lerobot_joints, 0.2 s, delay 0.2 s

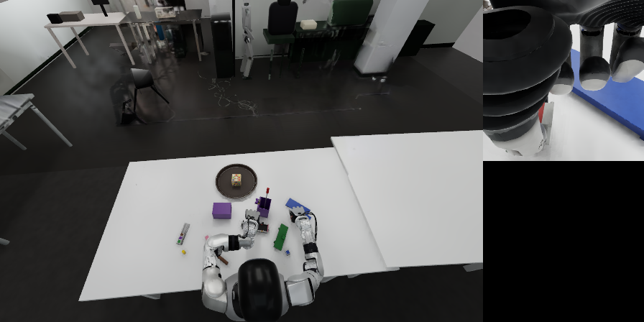R joints -17 -39 5 17 -58 -2 37, 363 -246 19, -1 5 -100, -100 -1 1, 18, tips -6 -84 130, -7 -115 130, 4 -79 86, 19 -84 84, 33 -87 74. L joints -64 15 -80 -5 40 75 -47, 329 -32 84, 3 0 -100, 97 -24 3, 54, tips -16 65 137, -17 132 134, -1 79 85, 14 83 83, 28 83 77. Camera -73 42 1062, 64 -2 -77, -6 -100 -2
{"right_j1.pos": -17.0, "right_j2.pos": -38.9, "right_j3.pos": 5.0, "right_j4.pos": 16.6, "right_j5.pos": -58.2, "right_j6.pos": -2.2, "right_j7.pos": 37.0, "right_grip.pos": 21, "right_thumb_x.pos": -5.6, "right_thumb_y.pos": -84.1, "right_thumb_z.pos": 129.6, "right_index_x.pos": -7.2, "right_index_y.pos": -115.0, "right_index_z.pos": 129.6, "right_middle_x.pos": 3.8, "right_middle_y.pos": -79.4, "right_middle_z.pos": 85.9, "right_ring_x.pos": 18.6, "right_ring_y.pos": -83.6, "right_ring_z.pos": 83.8, "right_little_x.pos": 33.3, "right_little_y.pos": -87.4, "right_little_z.pos": 73.7, "left_j1.pos": -63.7, "left_j2.pos": 14.5, "left_j3.pos": -80.3, "left_j4.pos": -5.0, "left_j5.pos": 40.0, "left_j6.pos": 74.5, "left_j7.pos": -46.9, "left_grip.pos": 62, "left_thumb_x.pos": -15.8, "left_thumb_y.pos": 65.0, "left_thumb_z.pos": 137.3, "left_index_x.pos": -17.2, "left_index_y.pos": 132.4, "left_index_z.pos": 134.3, "left_middle_x.pos": -1.0, "left_middle_y.pos": 79.2, "left_middle_z.pos": 85.1, "left_ring_x.pos": 13.9, "left_ring_y.pos": 82.6, "left_ring_z.pos": 83.2, "left_little_x.pos": 28.3, "left_little_y.pos": 82.8, "left_little_z.pos": 76.7}

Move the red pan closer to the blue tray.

{"right_j1.pos": -16.4, "right_j2.pos": -38.6, "right_j3.pos": 5.5, "right_j4.pos": 16.8, "right_j5.pos": -59.2, "right_j6.pos": -2.0, "right_j7.pos": 36.5, "right_grip.pos": 43, "right_thumb_x.pos": -7.4, "right_thumb_y.pos": -78.9, "right_thumb_z.pos": 131.6, "right_index_x.pos": -8.3, "right_index_y.pos": -122.6, "right_index_z.pos": 131.3, "right_middle_x.pos": 3.8, "right_middle_y.pos": -79.4, "right_middle_z.pos": 86.0, "right_ring_x.pos": 18.6, "right_ring_y.pos": -83.6, "right_ring_z.pos": 83.9, "right_little_x.pos": 33.3, "right_little_y.pos": -87.4, "right_little_z.pos": 73.7, "left_j1.pos": -63.7, "left_j2.pos": 14.5, "left_j3.pos": -80.3, "left_j4.pos": -5.0, "left_j5.pos": 40.0, "left_j6.pos": 74.5, "left_j7.pos": -46.9, "left_grip.pos": 67, "left_thumb_x.pos": -15.7, "left_thumb_y.pos": 65.3, "left_thumb_z.pos": 137.3, "left_index_x.pos": -17.1, "left_index_y.pos": 131.9, "left_index_z.pos": 134.4, "left_middle_x.pos": -1.0, "left_middle_y.pos": 79.2, "left_middle_z.pos": 85.1, "left_ring_x.pos": 13.9, "left_ring_y.pos": 82.6, "left_ring_z.pos": 83.3, "left_little_x.pos": 28.3, "left_little_y.pos": 82.8, "left_little_z.pos": 76.7}
